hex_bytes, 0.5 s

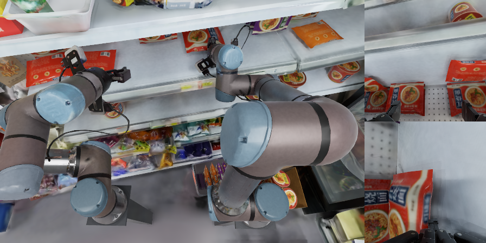R 111 659 735, -14 61 78, 11 79 -60, 0. L -244 498 476, 3 55 84, -100 1 2, 88. Camera 678, -1 87 48, 100 2 0

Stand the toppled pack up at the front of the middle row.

8117CC8437FA7EB7EFFFF800800800800800800000
